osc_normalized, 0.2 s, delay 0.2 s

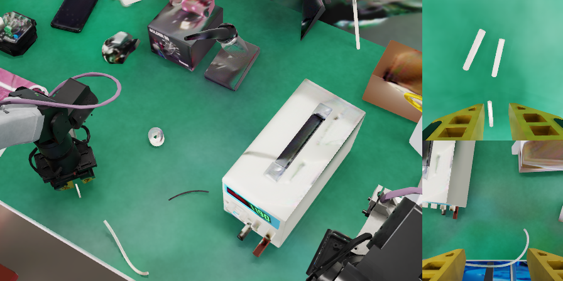R 283 -276 312, 49 0 -87, 0 -100 0, 52. L 283 231 20, -1 -4 -100, 78 -63 2, 20. Camera 45 -201 947, 42 23 -88, 49 -87 0

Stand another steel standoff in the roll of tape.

[0.000, 0.000, 0.000, 0.000, 0.000, 0.000, -0.10, -0.007, 0.001, -0.019, -0.002, 0.018, 0.000, 0.57]
